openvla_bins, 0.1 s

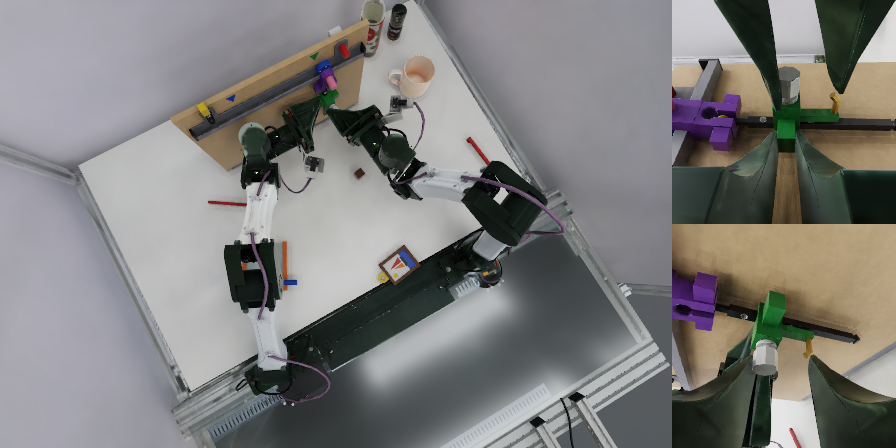R 2 -269 829, -56 -82 10, 28 -7 96, 44. L -44 -285 817, 87 -48 7, -1 12 99, 14. Camera 958, 1 -12 -99

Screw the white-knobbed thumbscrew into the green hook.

128 128 128 136 140 127 129 128 128 128 128 128 128 0
